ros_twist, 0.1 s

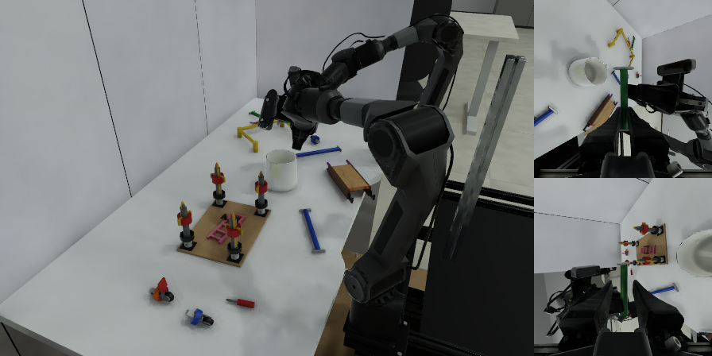R 275 -24 231, 29 89 -36, -4 -37 -93, 32. L 240 6 228, 20 -79 -58, -2 -59 81, 11. Camera -31 842 643, 34 -77 -55, -91 -41 0

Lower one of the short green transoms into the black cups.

right_twist: {linear: {x: 0.006, y: 0.022, z: -0.007}, angular: {x: 0.00, y: 0.00, z: 0.00}}
right_gripper: {position: 0.032}
left_twist: {linear: {x: 0.000, y: 0.000, z: 0.000}, angular: {x: 0.00, y: 0.00, z: 0.00}}
left_gripper: {position: 0.000}
